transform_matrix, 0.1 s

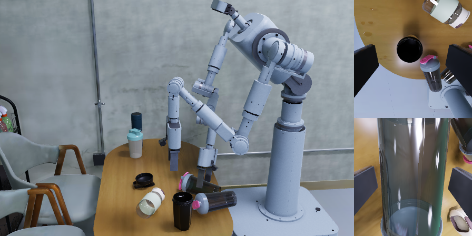R 285 190 61, 20 32 -93, 51 77 38, 88. L 454 412 297, 2 2 -100, -2 -100 -2, 88. Camera 590 1770 985, -10 -93 -34, -99 11 0
right matrix: -0.836 0.510 0.203 0.285 0.549 0.773 0.317 0.190 0.005 0.377 -0.926 0.061; gripper: 0.088
left matrix: 1.000 -0.018 0.017 0.454 -0.018 -1.000 0.018 0.412 0.017 -0.018 -1.000 0.297; gripper: 0.088

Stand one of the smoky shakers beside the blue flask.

right matrix: -0.838 0.508 0.200 0.288 0.546 0.774 0.321 0.194 0.008 0.379 -0.926 0.049
left matrix: 1.000 -0.018 0.017 0.453 -0.018 -1.000 0.018 0.410 0.017 -0.018 -1.000 0.296
